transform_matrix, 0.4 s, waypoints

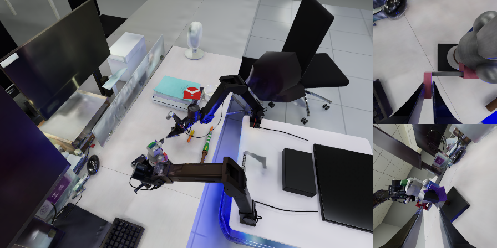R 446 42 120, 53 85 -1, 42 -27 -87, 31. L 469 282 123, 44 -29 -85, -52 -85 2, 14. Camera 201 627 1023, 16 -60 -79, -97 -26 0
right matrix: 0.735 0.421 0.531 0.446 -0.457 -0.272 0.847 0.042 0.501 -0.865 -0.007 0.120; gripper: 0.031
left matrix: 0.734 -0.522 0.435 0.469 -0.435 -0.853 -0.289 0.282 0.522 0.023 -0.853 0.123; gripper: 0.014

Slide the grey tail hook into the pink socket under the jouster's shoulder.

right matrix: 0.734 0.421 0.532 0.446 -0.458 -0.272 0.847 0.042 0.501 -0.865 -0.007 0.120; gripper: 0.030
left matrix: 0.728 -0.529 0.436 0.464 -0.437 -0.848 -0.299 0.273 0.528 0.027 -0.849 0.123; gripper: 0.000
